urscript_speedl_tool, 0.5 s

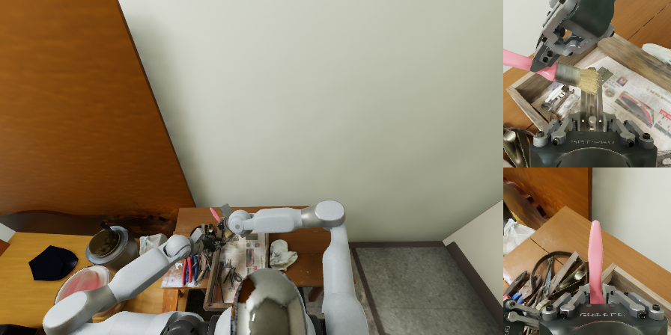R -184 983 560, -41 79 46, 75 0 66, 18. L -172 1047 481, 51 74 44, 65 0 -76, 32. Camera 1208, -1 71 70, 100 2 0

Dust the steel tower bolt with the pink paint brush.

speedl(in_tool([-0.005, 0.049, 0.005, 0.00, 0.00, 0.00]), a=5) # right
rq_move(255) # right
speedl(in_tool([0.000, 0.000, 0.000, 0.00, 0.00, 0.00]), a=5) # left
rq_move(255) # left
